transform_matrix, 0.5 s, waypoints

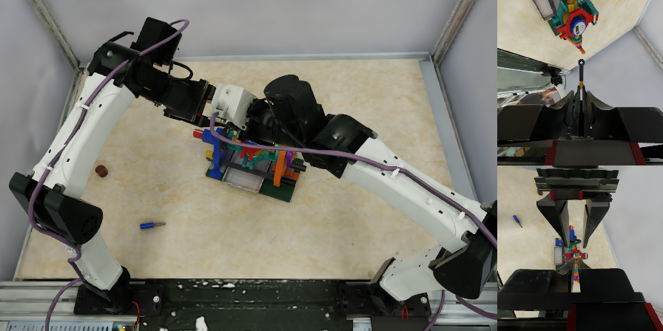R 288 0 309, 54 69 -48, 83 -35 44, 7. L 300 40 316, 14 -61 -78, 82 -37 43, 28. Camera -167 -35 953, 49 4 -87, 1 -100 -4
right matrix: -0.138 0.828 0.543 0.288 0.638 -0.345 0.688 0.000 0.757 0.442 -0.481 0.309; gripper: 0.007
left matrix: 0.548 0.825 0.138 0.300 0.705 -0.367 -0.606 0.040 -0.449 0.430 -0.783 0.316; gripper: 0.028

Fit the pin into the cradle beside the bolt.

right matrix: 0.008 0.749 0.663 0.291 0.655 -0.505 0.562 -0.088 0.755 0.430 -0.495 0.320; gripper: 0.000
left matrix: 0.398 0.899 0.180 0.283 0.824 -0.265 -0.500 0.120 -0.402 0.347 -0.847 0.288; gripper: 0.029
